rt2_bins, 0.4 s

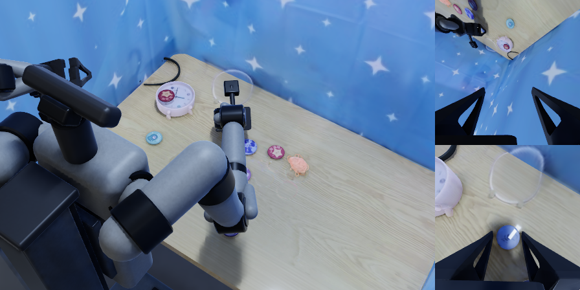R 539 42 18, 51 40 -77, 62 -79 0, 53. L 197 269 341, 76 3 -65, -37 83 -41, 90. Camera -330 -496 1177, 52 35 -78, 56 -83 0

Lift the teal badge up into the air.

0 115 140 159 116 136 159 55 128 128 128 128 128 128 1
